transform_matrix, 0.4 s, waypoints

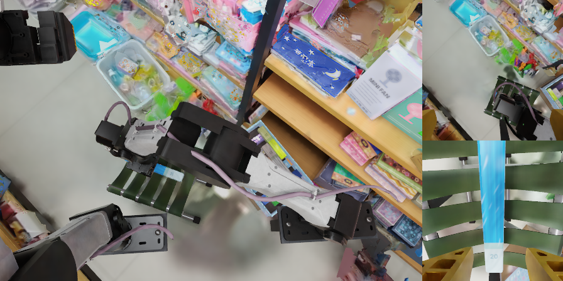R 203 192 -158, 3 4 -100, 91 -42 1, 41. L 275 277 326, 52 1 -85, 0 -100 -1, 94. Camera -2 27 704, 28 -2 -96, -6 -100 0
right matrix: 0.419 0.908 0.034 0.203 0.907 -0.420 0.041 0.192 0.051 0.013 -0.999 -0.158; gripper: 0.041
left matrix: 0.855 0.003 0.519 0.275 -0.004 -1.000 0.013 0.277 0.519 -0.013 -0.855 0.326; gripper: 0.094

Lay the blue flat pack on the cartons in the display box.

right matrix: 0.408 0.913 0.022 0.198 0.911 -0.408 0.048 0.195 0.053 0.000 -0.999 -0.167
left matrix: 0.854 0.003 0.520 0.275 -0.005 -1.000 0.013 0.277 0.520 -0.013 -0.854 0.326
